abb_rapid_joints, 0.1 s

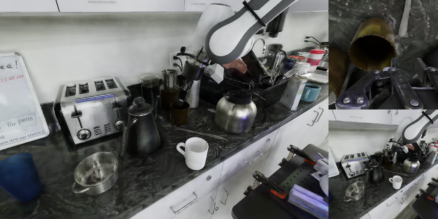R joints 4 3 23 -135 6 155 -20, 515 272 137, 23 19 -95, -64 77 0, 32. Camera 45 633 434, 75 -44 -49, -52 -85 -3
MoveAbsJ [4.0,3.1,23.1,-135.0,6.5,155.3,-19.7], vmax, fine, tool0;
g_MoveTo 32.3;

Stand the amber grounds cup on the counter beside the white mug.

MoveAbsJ [3.9,5.9,22.5,-131.8,4.9,155.2,-19.6], vmax, fine, tool0;
